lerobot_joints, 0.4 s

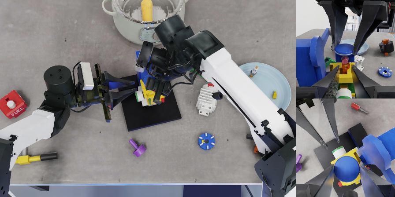R joints 35 112 111 -64 -16 -36, 365 -10 185, 16 43 -89, 95 -30 2, 35. L joints -16 100 47 40 60 13, 354 43 169, 22 -97 -11, -98 -22 0, 18. Camera 2 6 878, 41 -1 -91, -2 -100 0
{"right_j1.pos": 34.6, "right_j2.pos": 112.2, "right_j3.pos": 111.1, "right_j4.pos": -63.5, "right_j5.pos": -15.5, "right_j6.pos": -36.3, "right_grip.pos": 40, "left_j1.pos": -16.1, "left_j2.pos": 99.6, "left_j3.pos": 46.7, "left_j4.pos": 40.4, "left_j5.pos": 60.4, "left_j6.pos": 12.6, "left_grip.pos": 20}

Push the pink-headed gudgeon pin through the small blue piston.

{"right_j1.pos": 34.6, "right_j2.pos": 112.2, "right_j3.pos": 111.0, "right_j4.pos": -63.7, "right_j5.pos": -15.7, "right_j6.pos": -35.9, "right_grip.pos": 0, "left_j1.pos": -16.8, "left_j2.pos": 100.8, "left_j3.pos": 46.6, "left_j4.pos": 43.4, "left_j5.pos": 59.8, "left_j6.pos": 10.8, "left_grip.pos": 20}
